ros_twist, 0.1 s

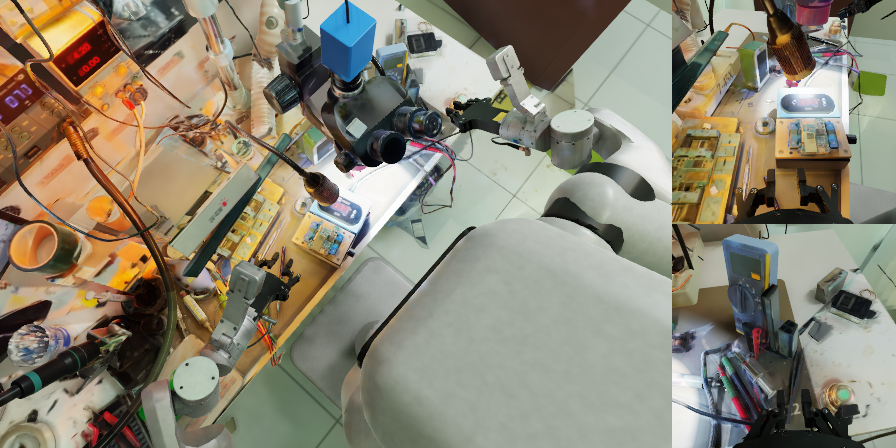R 239 -457 98, 79 -12 -59, -15 -99 0, 17. L 297 31 108, 23 -84 -50, -96 -26 0, 22. Camera 141 53 824, 17 -20 -96, -76 -65 0

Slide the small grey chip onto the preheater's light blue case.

right_twist: {linear: {x: 0.000, y: 0.000, z: 0.000}, angular: {x: 0.00, y: 0.00, z: 0.00}}
right_gripper: {position: 0.017}
left_twist: {linear: {x: -0.044, y: -0.174, z: -0.047}, angular: {x: -0.03, y: 0.01, z: -0.02}}
left_gripper: {position: 0.021}
